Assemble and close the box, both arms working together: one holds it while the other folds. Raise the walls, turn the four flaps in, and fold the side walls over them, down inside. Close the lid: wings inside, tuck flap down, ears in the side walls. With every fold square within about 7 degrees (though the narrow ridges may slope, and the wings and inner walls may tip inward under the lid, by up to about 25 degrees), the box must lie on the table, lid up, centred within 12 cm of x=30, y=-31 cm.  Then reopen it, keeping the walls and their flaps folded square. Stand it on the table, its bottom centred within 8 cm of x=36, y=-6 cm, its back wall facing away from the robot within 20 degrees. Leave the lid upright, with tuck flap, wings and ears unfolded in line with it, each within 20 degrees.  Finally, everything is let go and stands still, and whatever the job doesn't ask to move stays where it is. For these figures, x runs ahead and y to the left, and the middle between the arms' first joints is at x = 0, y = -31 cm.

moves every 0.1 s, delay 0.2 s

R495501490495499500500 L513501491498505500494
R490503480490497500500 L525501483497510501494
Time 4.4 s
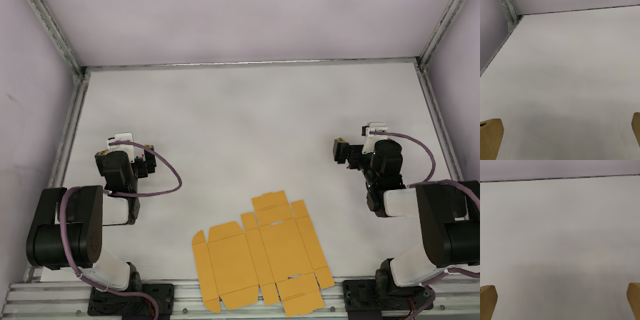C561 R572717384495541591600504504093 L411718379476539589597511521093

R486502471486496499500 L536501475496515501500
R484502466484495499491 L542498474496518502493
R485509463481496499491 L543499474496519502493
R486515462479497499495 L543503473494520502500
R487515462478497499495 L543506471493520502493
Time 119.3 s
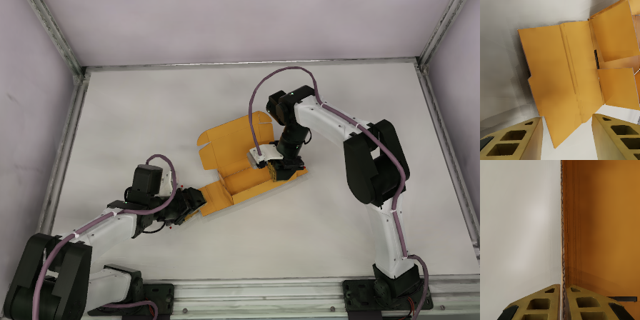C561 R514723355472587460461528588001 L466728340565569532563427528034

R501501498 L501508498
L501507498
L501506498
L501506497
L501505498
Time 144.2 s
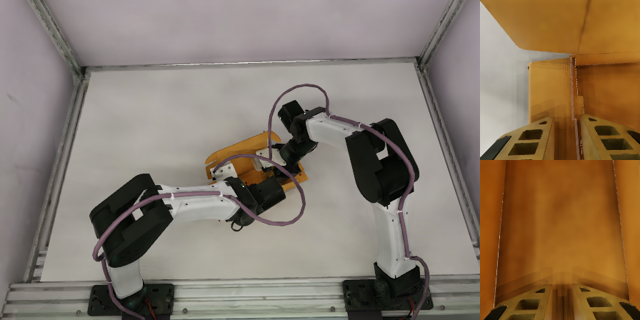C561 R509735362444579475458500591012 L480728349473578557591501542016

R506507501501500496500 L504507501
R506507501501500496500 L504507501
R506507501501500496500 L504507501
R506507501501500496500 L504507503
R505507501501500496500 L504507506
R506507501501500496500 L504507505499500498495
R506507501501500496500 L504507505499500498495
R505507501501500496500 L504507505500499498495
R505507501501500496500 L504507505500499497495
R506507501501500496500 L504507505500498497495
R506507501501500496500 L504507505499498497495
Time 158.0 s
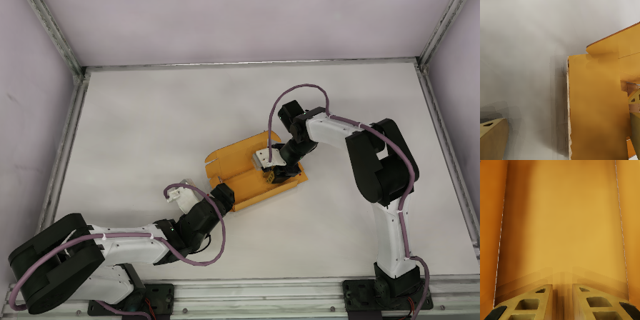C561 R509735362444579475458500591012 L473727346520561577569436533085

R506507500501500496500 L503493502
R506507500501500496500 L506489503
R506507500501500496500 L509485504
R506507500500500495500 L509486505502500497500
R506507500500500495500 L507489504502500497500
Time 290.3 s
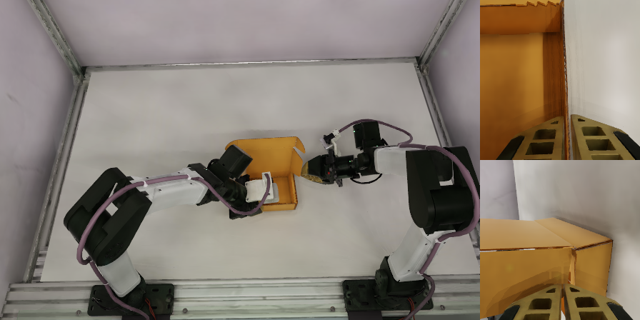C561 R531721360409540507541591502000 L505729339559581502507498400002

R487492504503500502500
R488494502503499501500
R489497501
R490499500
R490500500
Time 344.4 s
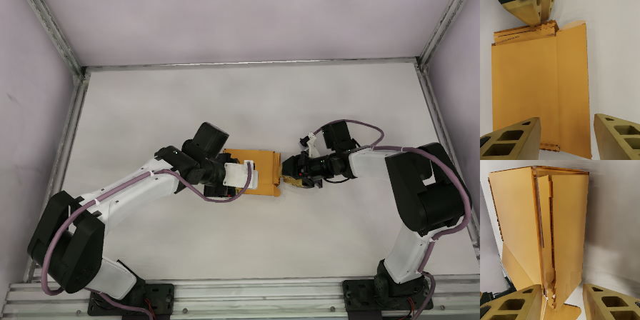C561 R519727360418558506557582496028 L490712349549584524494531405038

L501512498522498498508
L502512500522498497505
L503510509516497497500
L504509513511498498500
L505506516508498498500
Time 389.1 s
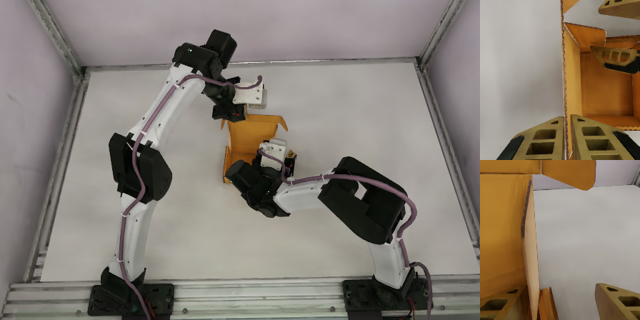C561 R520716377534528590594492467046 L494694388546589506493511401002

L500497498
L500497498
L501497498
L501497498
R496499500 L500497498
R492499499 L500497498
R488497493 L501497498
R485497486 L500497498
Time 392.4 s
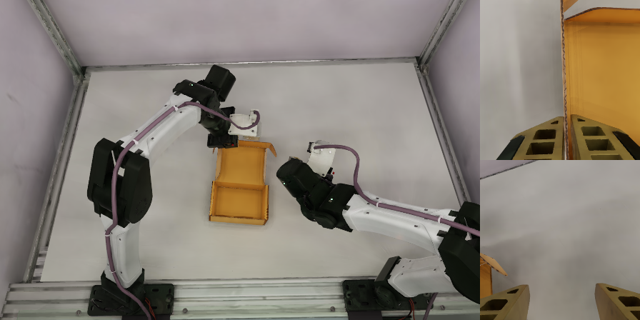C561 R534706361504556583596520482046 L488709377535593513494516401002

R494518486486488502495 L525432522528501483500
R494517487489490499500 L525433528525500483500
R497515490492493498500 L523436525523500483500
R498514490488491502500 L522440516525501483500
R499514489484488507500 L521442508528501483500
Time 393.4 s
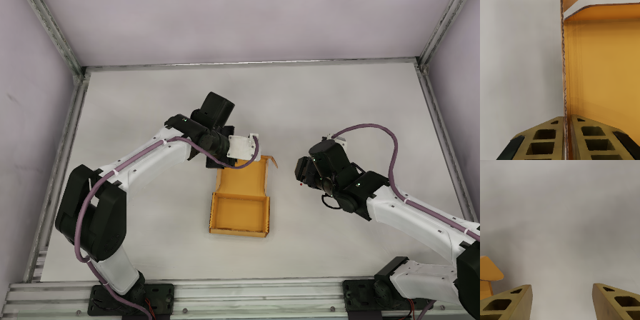C561 R537711358479576562593535490042 L489709367538587530492536407002

R484497488482481519495 L520457508529500484500
R484501487481481519495 L520457510528501484500
R484503485479481519500 L520458510527501484500
R485503485479481519500 L521458511525501484500
R486500485480481520500 L521461509524501485500
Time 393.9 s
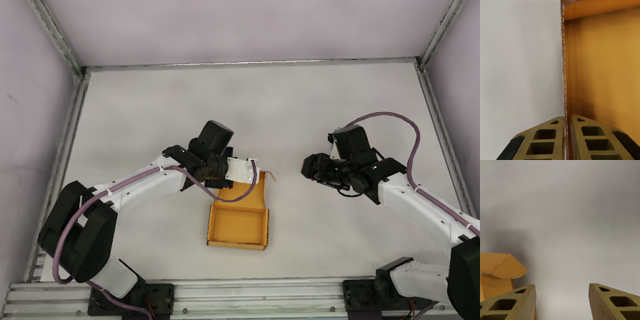C561 R537712356457580541586550493036 L488715361539583540491547412002

R487498485480481520495 L519466507521502487500
R487498484481482520495 L517470506518502488500
R488497485485485517500 L516469507516502490500
R487500486490489513500 L515472505513502491500
R487501489493492509500 L514473504512503492500
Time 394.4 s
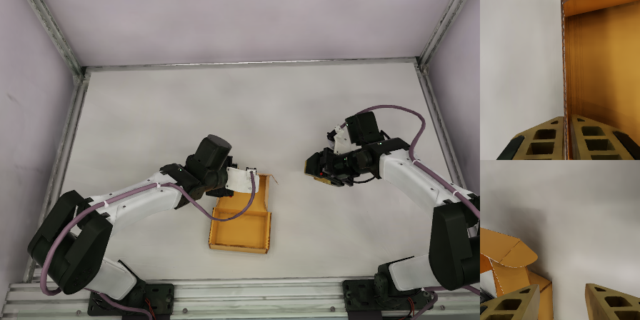C561 R536713355438577516577563493031 L489716359543576549493557418002

R488504493495494507500 L513475503510503493500
R488507494495495506500 L512478501509503493500
R489509495496496505500 L511480500508503494500
R488509495496496505500 L511482498508504494500
R489509495497496505500 L510483499507504495500
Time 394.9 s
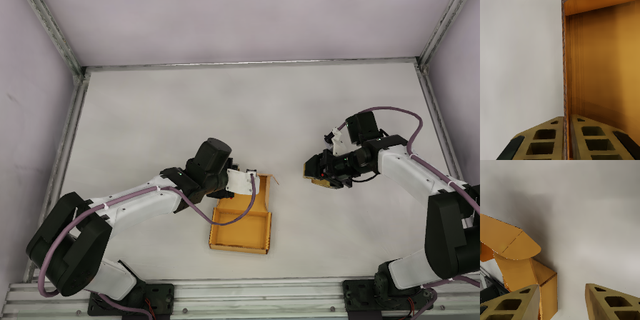C561 R535714353434574510574567494031 L489715359543574551494559420002

R489508494496497505500 L510483499507504495500
R491507494496497505500 L510483499506504495500
R491505495496497505500 L510483499506504495500
R491505495496497505500 L510483499506504495500
R491505494495497505500 L510483499506504495500
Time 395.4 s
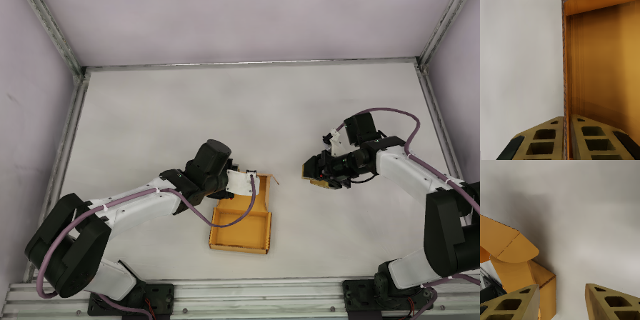C561 R534716353433574510574567495031 L489715358543573553494560421002

R492504495496498504500 L510484500506503495500
R495502496497498503500 L509485501505503495500
R497500498 L507486503504502496500
L506487505503501496500
L506488505503501496500
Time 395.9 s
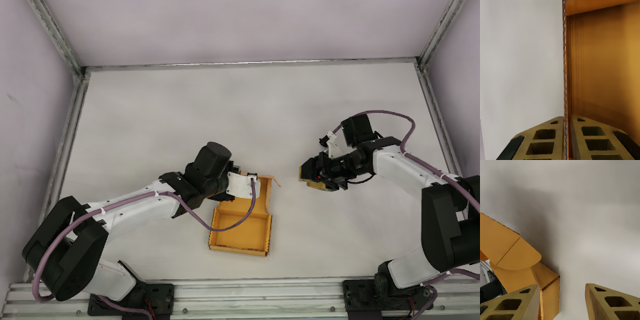C561 R532717352431572505572570494031 L490714357545572553492562422002

L506488505503500496500
L506488505503500496500
L505489505503500496500
L505489505503500496500
L504490505502500497500
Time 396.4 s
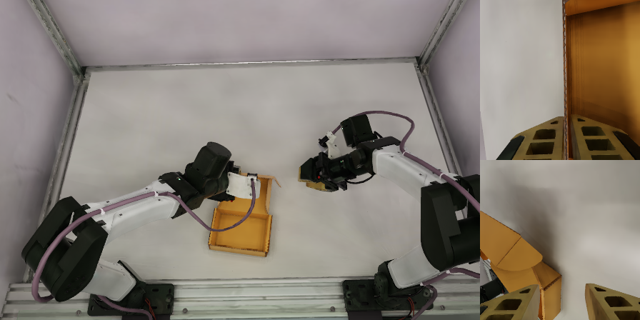C561 R532717352430571505571570494031 L490714357546571553492563422002

L503492504
L502494503
L502494503
L501495503
L501496503
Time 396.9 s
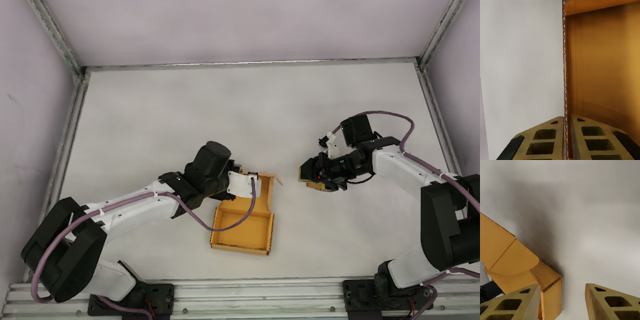C561 R532717352430571505571570494031 L491713357547570554493564423002

L500498502
hold
hold
hold
L499502500
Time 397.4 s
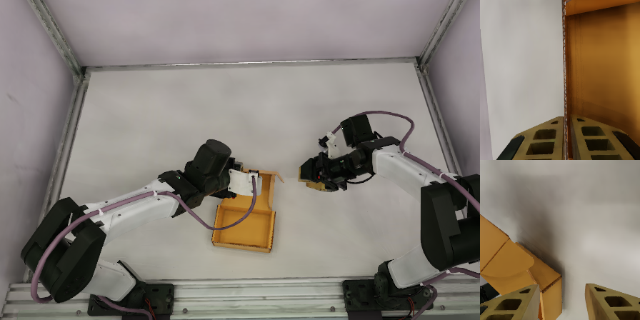C561 R532717352430571505571570494031 L492711358548569554493565424002

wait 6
L499500502
L500498505500499500500
L501495512500498500500
L501493518
L499493524498496501500
L497500526496496503500
L496504526495496505500
L496506526494496505500
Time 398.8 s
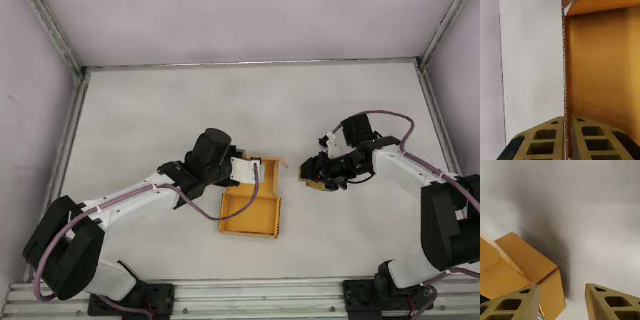C561 R532717352430571505571570494031 L494703365550564559498568427002

L496505526494496505500
L496505526494496505500
L495511516494497505500
L495513514494498505500
L495515513493498505500
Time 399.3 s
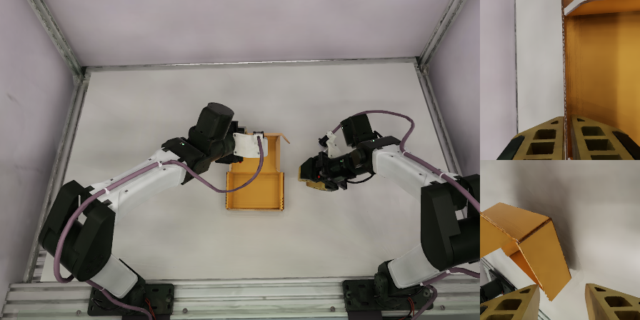C561 R532717352430571505571570494031 L495697377546563562503569427001

L495513516494498505500
L495512515494498505500
L495514511494498505500
L496516508494499505500
L496518507494499505500
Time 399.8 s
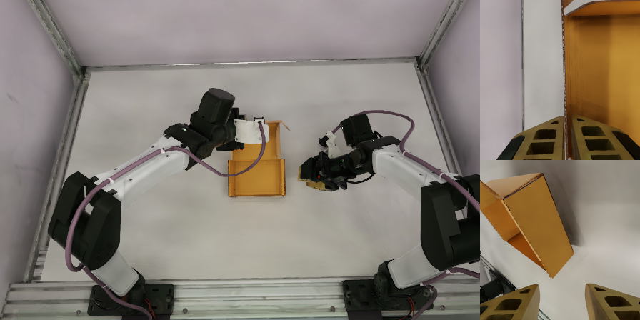C561 R532717352430571505571570494031 L495693384544564563505568427001

L495519506494499505500
L495518507495498504500
L495517507495498504500
L495517506495499504500
L495518505495499504500
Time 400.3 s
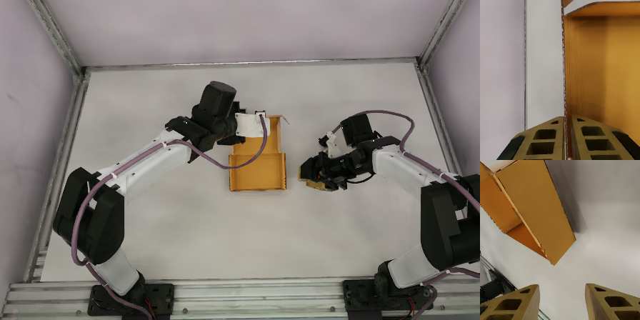C561 R532717352430571505571570494031 L495692386543564563506568427001

L495519503495499504500
L496521501494499504500
L496521501494499504500
L496521501495499504500
L495519500495500504500
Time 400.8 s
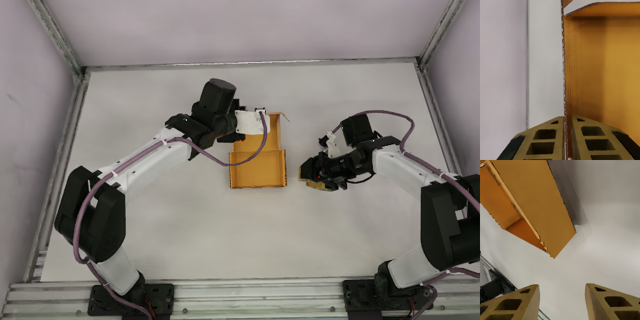C561 R532717352430571505571570494031 L495692388543564563506568427001

L496512499497500503500
L497506499
L500502499
hold
hold
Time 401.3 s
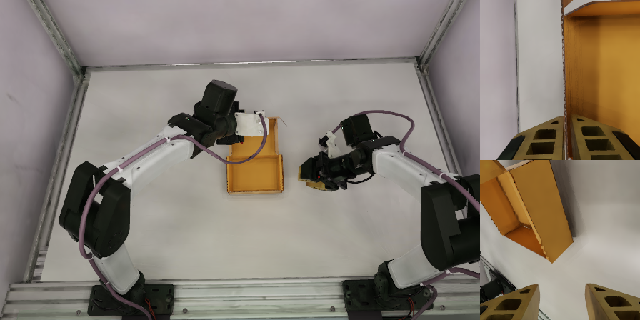C561 R532717352430571505571570494031 L494696388541568561505565424001

R500506489500496500495
R500513478500491500495
R490522471500491500495
R481530466499493500495
R481524474499496501495
R477518490502500502495
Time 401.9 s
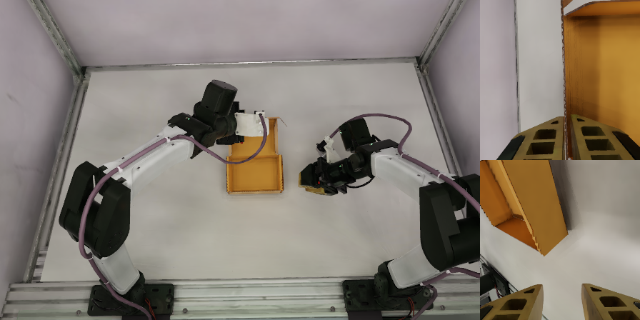C561 R531721347431572500572569498025 L494696388541568561504565424001

R473516502504503502495
R472518507503504501495
R474519509502504501495
R484512519502505501495
R490506524503504502495
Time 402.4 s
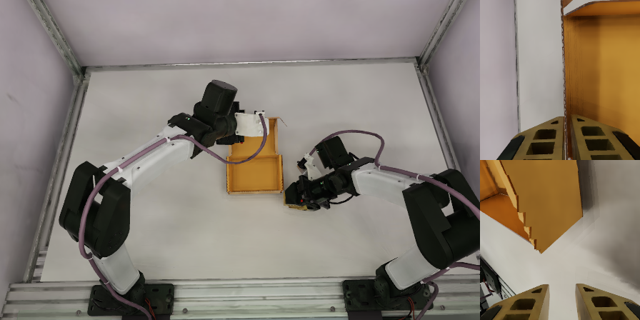C561 R521728341431572495572569502016 L494696388541568561504565424001

R494500527503503502495
R495496530504503502495
R497496527504502502495
R500498524503502502495
R502500516 L500500497
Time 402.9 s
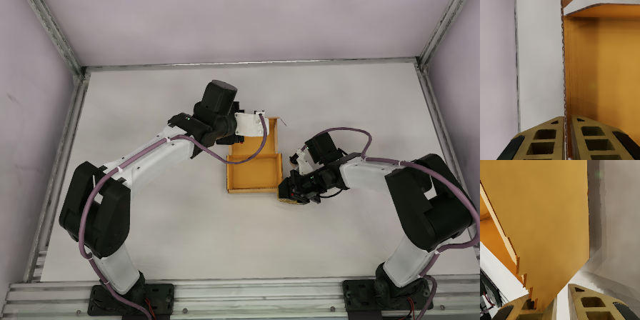C561 R517731347431572497572569500004 L494696388540568561504565424001

R502501509 L500499495
R502500505 L499498489
R502500503 L498494484
R502500503500501501508 L498494477
R502500503 L499493470
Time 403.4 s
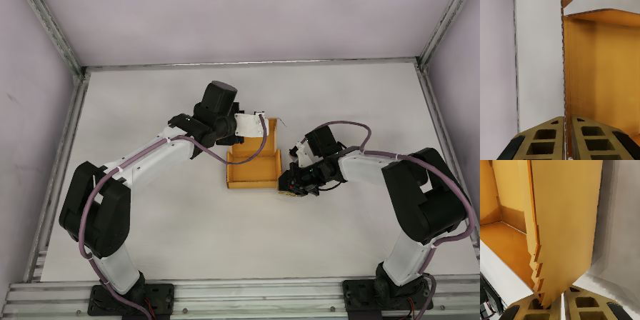C561 R516731352431572499572569501000 L493697388540568561504565424001

R502500503 L499495467
R501500503 L499497468
R501500503 L499499474497499500500
R500499502 L499501476496499500500
R500499502 L498503478496499500500
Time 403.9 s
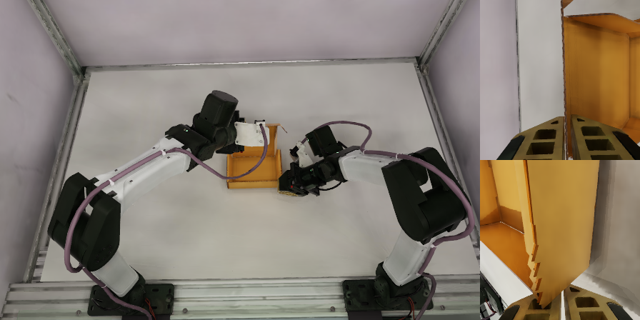C561 R517731352431572499572569500000 L494695381540567563504567426001

R499499501 L497503477496499500500
R498499501 L497504480496499500500
R498499501 L497505481496499500500
R498499501 L497505482496499500500
R498499501 L496506480496499500500
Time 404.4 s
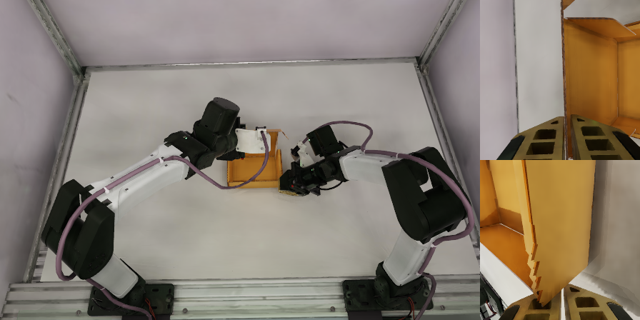C561 R517731352431572499572569500000 L494695377541567562504567426001

R498499501 L496506481496498500500
L496506484496498500500
R498499501 L496506487496498501500
L495506489496498501500
L495505489496498501500
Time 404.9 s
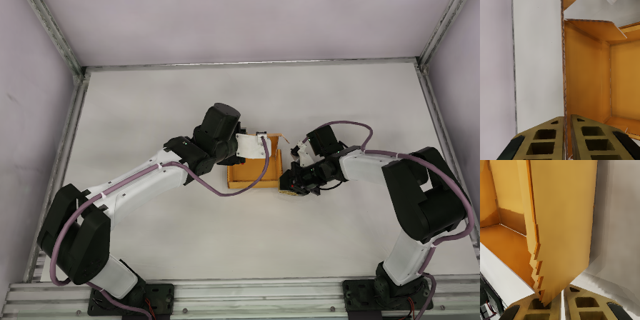C561 R517731352431572499572569500000 L495695374541566562503567426001

L495505489496498501500
L495505490496498501500
R500500498 L495505491496499501500
R500500498 L495505493497499501500
R500500498 L496504495
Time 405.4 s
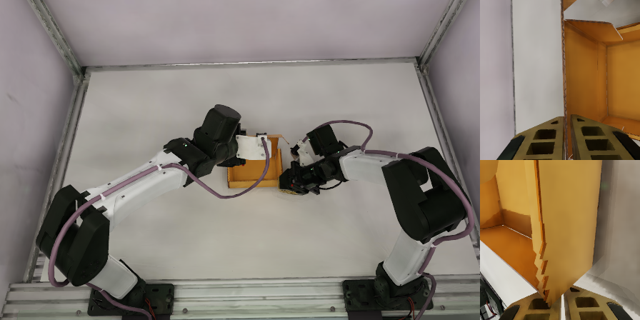C561 R517731353430571500571570501000 L495695373541567562504567426001

R501501498 L496504497
R501501498 L496504499
R501501498 L497503500
R501501497 L499500502
R501501498 L502493505503500499500
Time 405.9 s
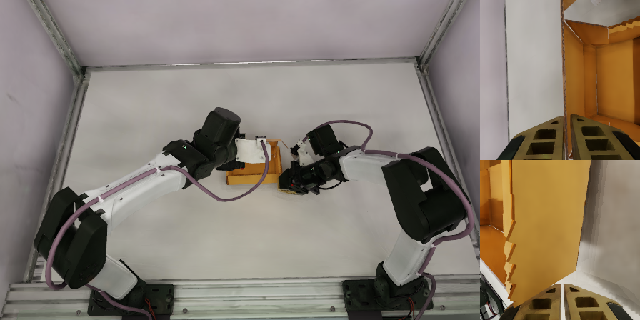C561 R517731353430571500571570501000 L494697370540570560504564423001

R501501498 L504491507504500498500
R501501498 L504491507504500498500
R506500493 L504491506504500498500
R511499489 L504491506504500498500
R522495484 L505492501504500498500
R533489482 L505492497503500497500
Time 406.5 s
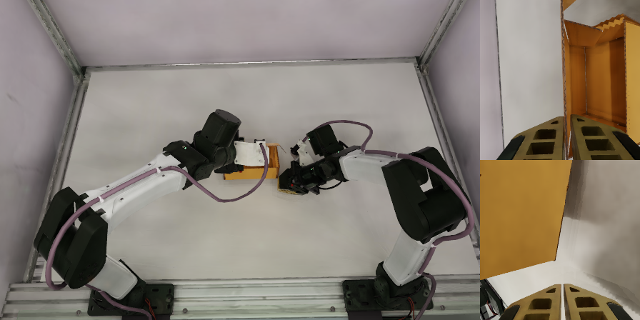C561 R517731353430571500571570501000 L493699369539572558503562422001

R539477488 L503497491503500498500
R540470490 L503501484502501498500
R527478489500497500500 L502500486
R513482491499495500515 L502501485502499498500
R502483496500495500515 L502501485503498497500
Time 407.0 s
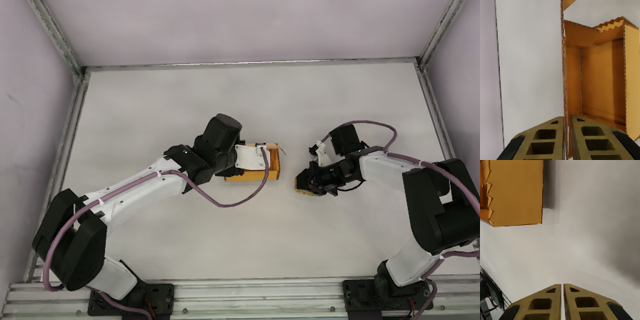C561 R529727351430571503571570498000 L494700367539571558502563422001

R499480501501496500524 L502506481502498497500
R498481502501496500516 L501507481502498497500
R499485499500497500509 L501507484503498497500
R500490497 L502507485503498497500
R501494494 L502507487503498496500
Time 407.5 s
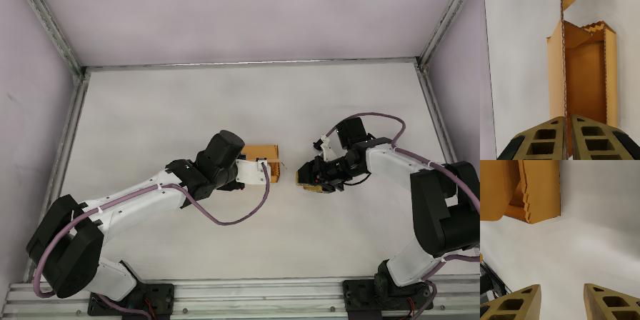C561 R530722352430571501571570500029 L494705360539571558501563422001

R501494495 L502505490503498496500
R501494496 L502501494502499496500
R500494496 L502499496502499496500
R500494498 L503499496503499496500
R500494499 L502501495502499497500
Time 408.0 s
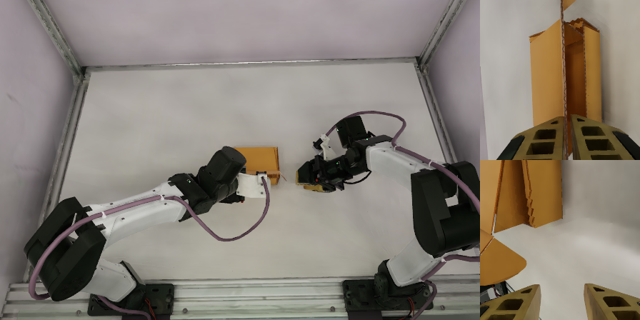C561 R531722352430571499571570500030 L494711355539571559501563422001

R500495500 L502500495502499497500
R500496500 L502500496502499497500
R500497501 L502502496502499497500
L502501496501499497500
L502499497
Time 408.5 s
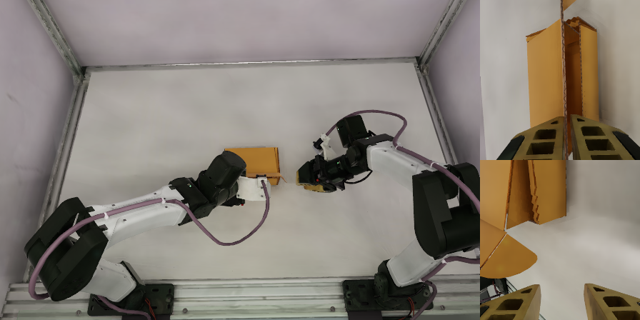C561 R531720351430571498571570501030 L494713354539570559502564423001

L502498498
L502498498
L502498498
L501498498
L501497499
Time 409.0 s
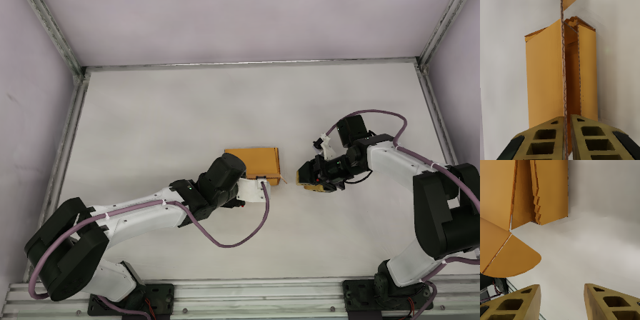C561 R531720351430571498571570501030 L494713354540570560503564423001

L500497500
L500497500
L500497500
hold
hold
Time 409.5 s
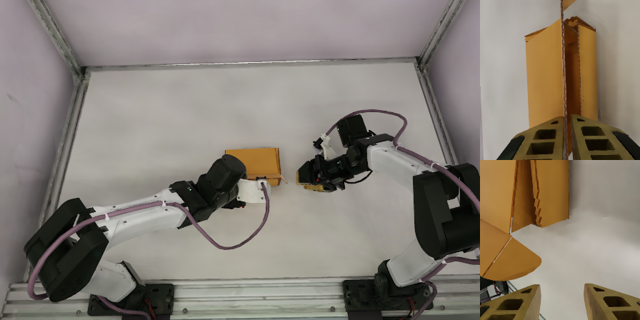C561 R531720351430571499571570501030 L494713354540569560504564423001

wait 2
L500504499
L500507497
L500511496
L501512496
L501509498
L501510499
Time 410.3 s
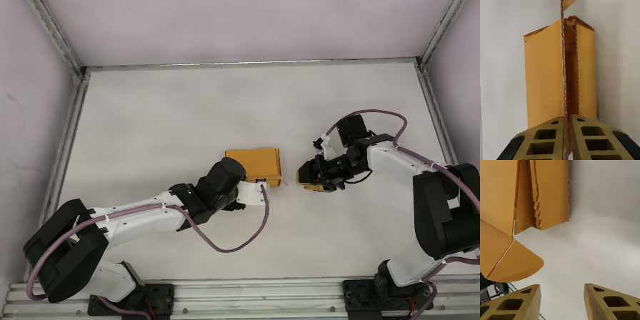C561 R531720351430571499571570501030 L494714353541569560504565424001

L500512499
L500512499
L500513499
L500515500
L500516500
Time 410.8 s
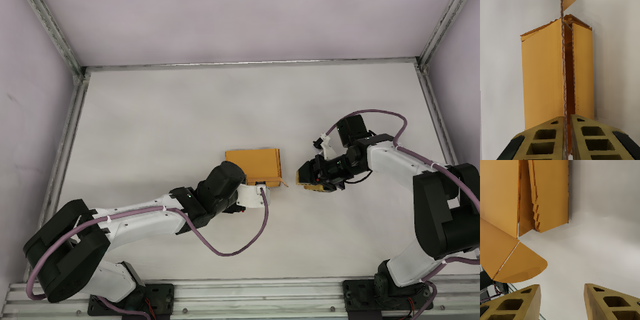C561 R531720351430571499571570501030 L494715352542567561505565425001

L500517500498500503500
L500516499498500503500
L500514499498500503500
L499514499498500503500
L499514499498500503500
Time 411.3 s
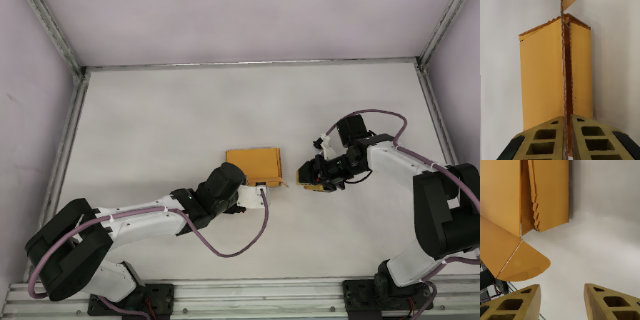C561 R531720351430571499571570501030 L495716352542566562506566425001

L499513500498500503500
L499512499498500503500
L498507499
L499503500
hold
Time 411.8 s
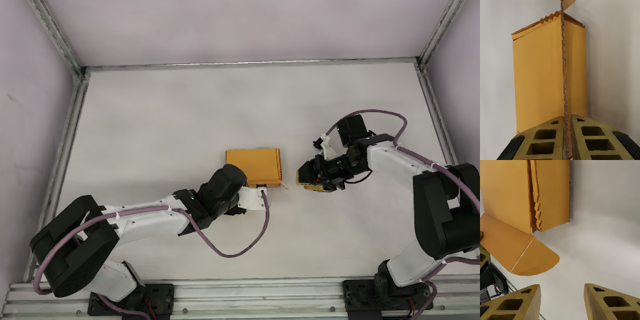C561 R531720351430571499571570501030 L495719352541568561505565424001

hold
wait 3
L499500500499500500508
L499500500499500500508
L500500500500500500506
hold
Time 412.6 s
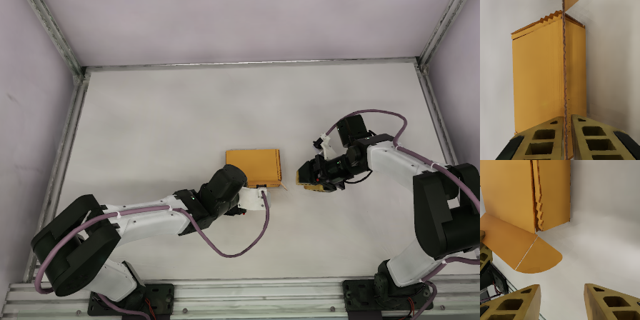C561 R531720351430571499571570501030 L495719352540568561504565424005

hold
hold
L499500500500500500511
L499500500500500500511
L499500500499500500506
hold
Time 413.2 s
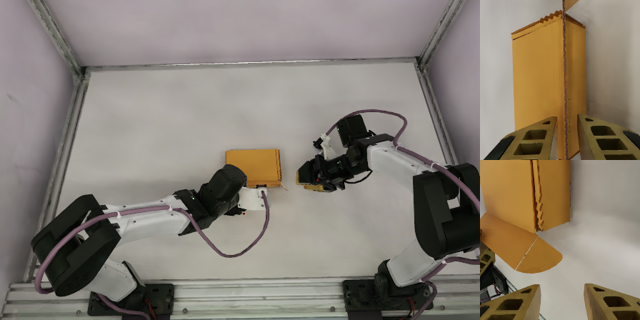C561 R531720351430571499571570501030 L495719352540568561504565424014

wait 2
L501504495500500500506
L502507492500500500506
L501511492500500500506
L502511493
L502508497
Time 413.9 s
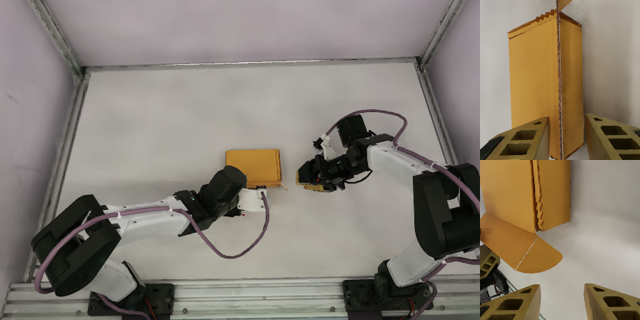C561 R531720351430571499571570501030 L494721351540569560504564423023

L503506498
L504504499502499498500
L504504499
L503505499
L503506499
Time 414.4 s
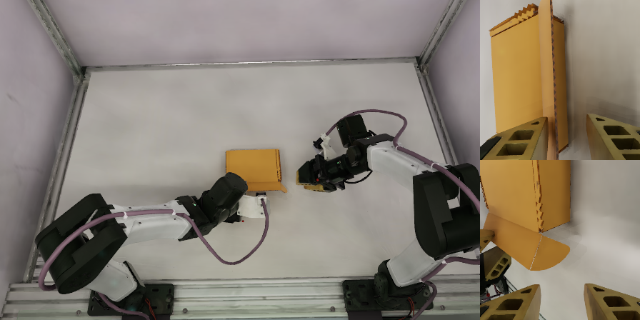C561 R531720351430571499571570501030 L494725349539570559503563423025

L503504500
L503501501
L503498501502500498500
L503498501502500498500
L502499501
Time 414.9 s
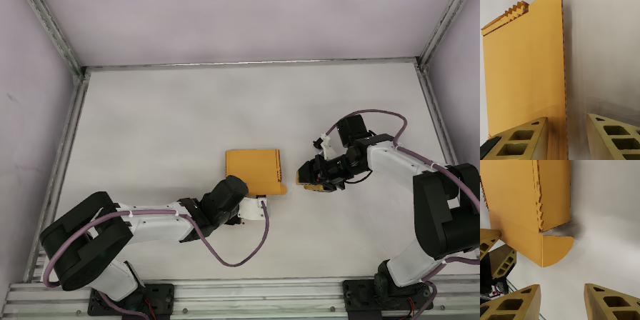C561 R531720351430571499571570501030 L494727348539571559503563423025

L502499501
L502499501
L502499500
hold
hold
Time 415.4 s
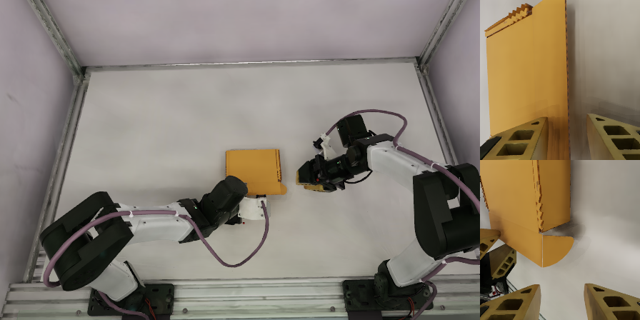C561 R531720351430571499571570501030 L495726348540569560504564423025

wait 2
L498498497
L498494494
L492485488
L487476483
L475467485
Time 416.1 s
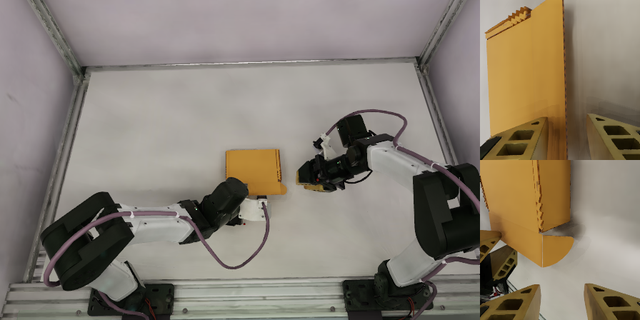C561 R531720351430571499571570501030 L495726347540569560503564424025

L468465489
L469478493
L474493495491495501500
L480505496484492499500
L485506497479489495500
